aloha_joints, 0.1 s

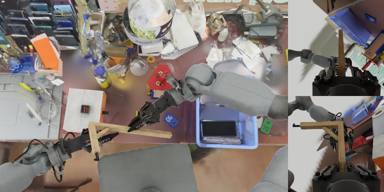R joints 5 39 -68 91 79 -20 -61, 316 38 232, -40 88 -27, 75 14 -65, 18. L joints -16 -20 104 -103 82 25 -54, 318 91 239, 17 -98 -2, 75 15 -65, 41. Camera 177 11 1228, 24 -4 -97, -18 -98 0
[-0.272, -0.353, 1.807, -1.799, 1.424, 0.437, -0.934, 0.46, 0.089, 0.689, -1.184, 1.590, 1.375, -0.345, -1.058, 0.20]

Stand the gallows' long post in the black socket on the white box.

[-0.267, -0.371, 1.802, -1.805, 1.422, 0.442, -0.922, 0.45, 0.090, 0.689, -1.184, 1.590, 1.375, -0.345, -1.058, 0.00]
